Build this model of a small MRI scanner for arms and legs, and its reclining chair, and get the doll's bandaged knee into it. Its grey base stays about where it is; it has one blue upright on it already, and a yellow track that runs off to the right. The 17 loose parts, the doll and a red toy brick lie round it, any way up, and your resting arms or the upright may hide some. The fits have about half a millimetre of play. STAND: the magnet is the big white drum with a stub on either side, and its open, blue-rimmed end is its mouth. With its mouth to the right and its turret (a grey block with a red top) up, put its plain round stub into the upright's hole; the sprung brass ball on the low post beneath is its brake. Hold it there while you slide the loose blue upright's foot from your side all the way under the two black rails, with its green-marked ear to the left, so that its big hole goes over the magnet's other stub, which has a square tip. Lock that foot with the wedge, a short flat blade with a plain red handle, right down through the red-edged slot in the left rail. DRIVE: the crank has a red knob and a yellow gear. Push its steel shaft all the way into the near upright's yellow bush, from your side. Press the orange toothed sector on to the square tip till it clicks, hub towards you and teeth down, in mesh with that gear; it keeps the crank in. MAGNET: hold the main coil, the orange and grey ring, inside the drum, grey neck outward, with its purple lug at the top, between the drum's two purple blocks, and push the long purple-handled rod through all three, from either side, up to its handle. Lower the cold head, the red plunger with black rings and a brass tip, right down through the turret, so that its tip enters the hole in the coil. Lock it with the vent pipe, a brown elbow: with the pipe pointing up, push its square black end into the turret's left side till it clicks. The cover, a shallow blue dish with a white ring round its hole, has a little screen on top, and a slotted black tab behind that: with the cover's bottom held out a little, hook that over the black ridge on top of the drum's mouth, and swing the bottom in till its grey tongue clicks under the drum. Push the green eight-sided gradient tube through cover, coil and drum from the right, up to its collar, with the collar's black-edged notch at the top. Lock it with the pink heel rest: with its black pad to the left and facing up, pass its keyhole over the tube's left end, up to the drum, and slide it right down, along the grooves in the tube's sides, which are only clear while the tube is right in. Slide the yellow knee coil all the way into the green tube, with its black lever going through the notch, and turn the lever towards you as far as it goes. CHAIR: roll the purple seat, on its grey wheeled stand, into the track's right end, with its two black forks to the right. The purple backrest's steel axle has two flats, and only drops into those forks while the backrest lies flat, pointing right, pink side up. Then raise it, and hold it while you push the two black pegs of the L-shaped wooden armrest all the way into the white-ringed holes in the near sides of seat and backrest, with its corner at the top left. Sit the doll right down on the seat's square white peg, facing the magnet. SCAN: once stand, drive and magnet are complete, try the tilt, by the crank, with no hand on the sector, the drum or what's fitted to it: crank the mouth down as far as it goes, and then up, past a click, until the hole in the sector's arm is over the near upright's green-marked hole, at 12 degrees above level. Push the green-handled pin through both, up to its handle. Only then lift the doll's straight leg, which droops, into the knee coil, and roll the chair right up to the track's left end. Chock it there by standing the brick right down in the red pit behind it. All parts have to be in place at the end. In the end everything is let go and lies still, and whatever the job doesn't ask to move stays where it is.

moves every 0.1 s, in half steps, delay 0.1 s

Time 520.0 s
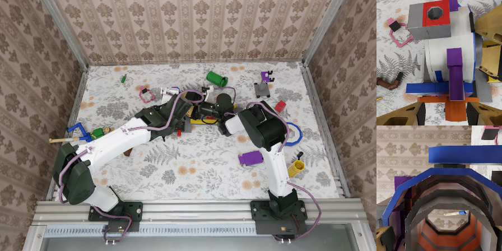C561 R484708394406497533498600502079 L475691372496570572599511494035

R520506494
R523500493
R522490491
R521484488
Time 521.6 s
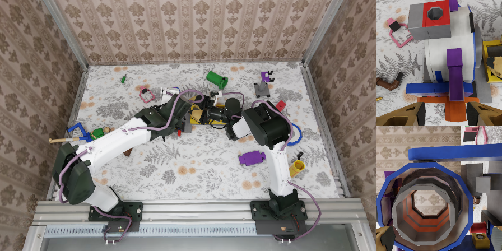C561 R494714391406501534500600498079 L475691372496570572599511494035

R499462497505498503500
R498470499
R498488499
R500504500
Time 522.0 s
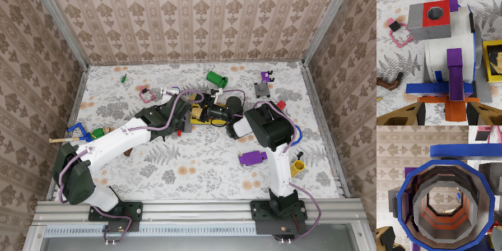C561 R494708391406497534498600502079 L475691372496570572599511494035

R499508502
R499508502
R499506502
hold
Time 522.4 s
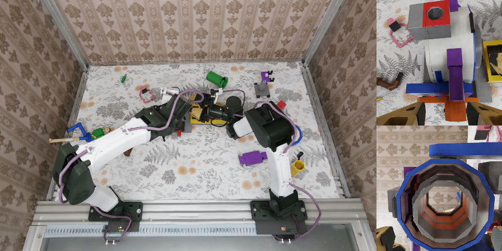C561 R493708391406498533499600501079 L475691372496570572599511494035

hold
hold
hold
L486494502495506502500
L470488503491514505500
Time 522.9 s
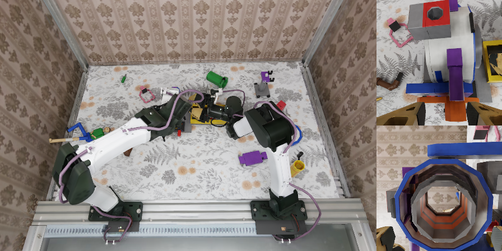C561 R493709391406499533499600501079 L475691372496570572599511494035

L453482502483526508500
L436474499478534509500
L432472490475544510507
L435472483472552511507
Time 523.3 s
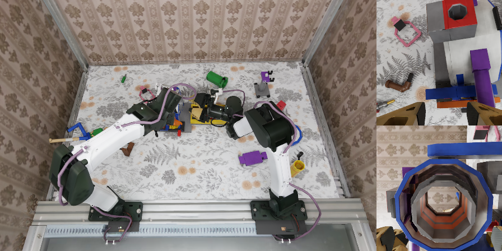C561 R493709391406499533499600501079 L466692375498576565597516484038

L441482481472556511506
L445488481472558511500
L448494480472560509500
L450494480472562507500
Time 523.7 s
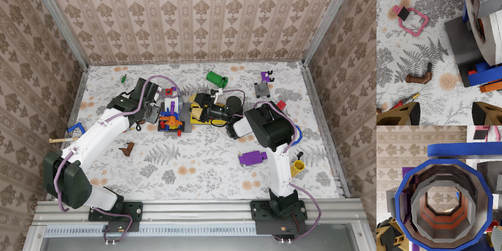C561 R493709391406499533499600501079 L453694376502585552591521463043

L450500483473562505500
L451510481472562507500
L453524482470562508500
L453532482468560507500
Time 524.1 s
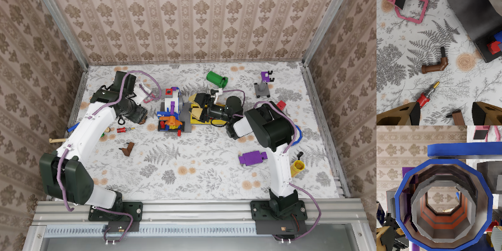C561 R493709391406499533499600501079 L440697376506592540578520441043

L453534482468560507500
L450536483469560505500
L453540482470558503500
L453544482470554503500
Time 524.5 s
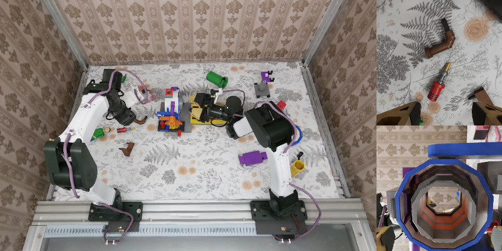C561 R493708391406499533499600501079 L429705377506597524561515422043

L471530482476544500500
L477528483479540497500
L481524484482534496500
L480524486484530497500
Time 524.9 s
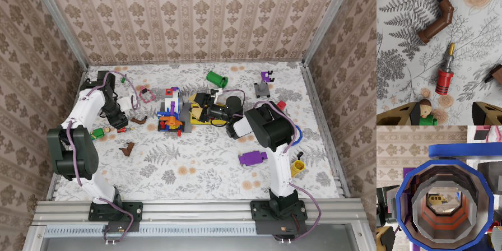C561 R493708391406498533499600501079 L423713376505599512545509411043

L482522487484524497500
L486516487486520496500
L488510488488516497500
L489508490488514497500
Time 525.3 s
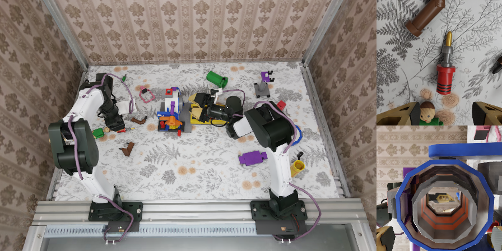C561 R493708391406498533499600501079 L420718376505600507537505407043

L489506490490510498500
L491506491491510496500
L489504490493508497500
L490504493493508497500
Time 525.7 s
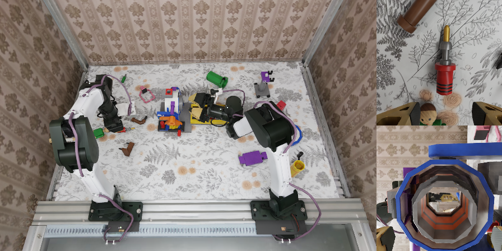C561 R493708391406498533499600501079 L418721375504600503531502405043

L492504494493506497500
L494502493493504497500
L496496494495502496500
L498492495495502496500
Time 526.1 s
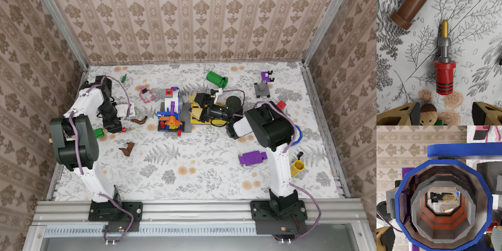C561 R493709391406499533499600501079 L417722375503600502529501404043

L498492495496500494500
L501492494496500494500
L501492494496500494500
L503492495495500496500
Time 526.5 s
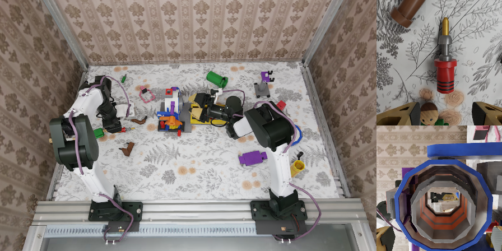C561 R493709391406499533499600501079 L416722375503600502529501404043

L506494492494500495500
L508498488494500495500
L509500486494500495500
L507500490495500496500
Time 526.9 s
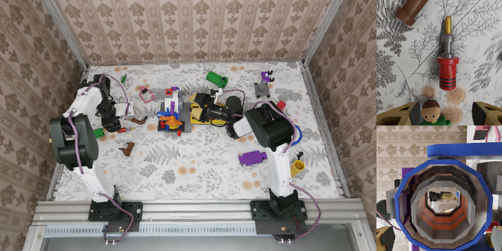C561 R493709391406499533499600501079 L416721376504600501529500404043

L505500494
hold
hold
hold
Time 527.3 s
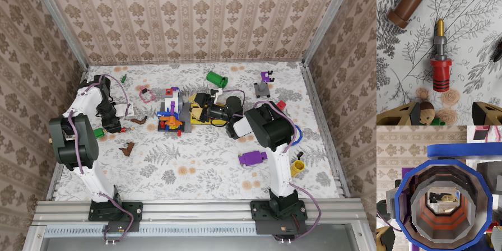C561 R493709391406499533499600501079 L417721374505600499529498404043

hold
L497516501
L497534501
L501548503
L503558504502502501500
L504544506
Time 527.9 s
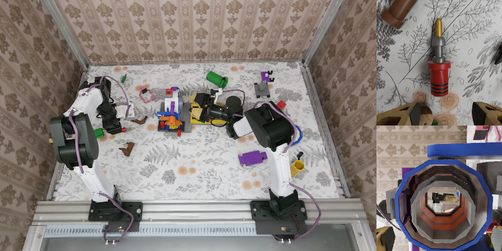C561 R493709391406499533499600501079 L417724374505600498529497404043

L504538511506502501500
L504534511506502501500
L506536507
L505534504
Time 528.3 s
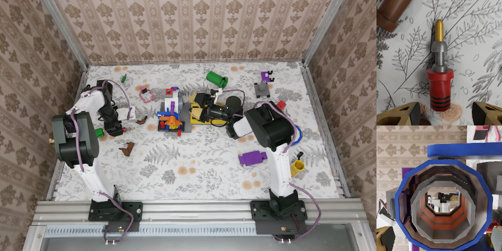C561 R493709391406499533499600501079 L417729374505600498529497404043

L505530504
L506530505
L506532505
L505534503
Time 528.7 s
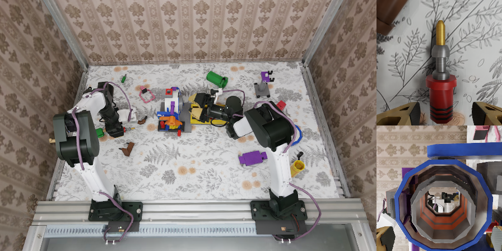C561 R493709391406499533499600501079 L417732374505600499529497404043

L505528503
L505520503
L505514503
L506514501
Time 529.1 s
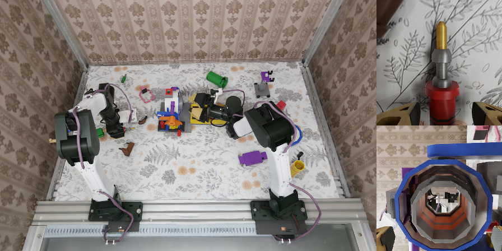C561 R493709391406499533499600501079 L417734375505600499529497404043

L506514501
L506514501
L504510500
L502506501
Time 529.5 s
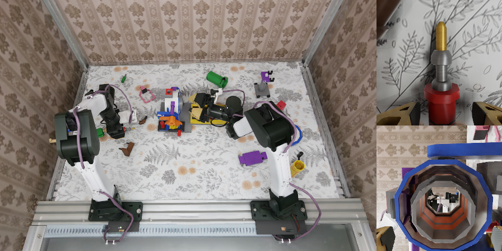C561 R493709391406499533499600501079 L417735375505600499529498404043

L502504501
hold
hold
hold
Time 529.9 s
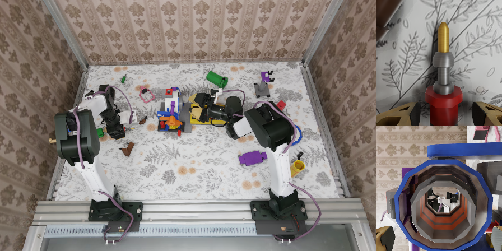C561 R493709391406499533499600501079 L417735375505600500529499404043

hold
L501500498500500500460
L501500498500500500460
L500500500500500500480
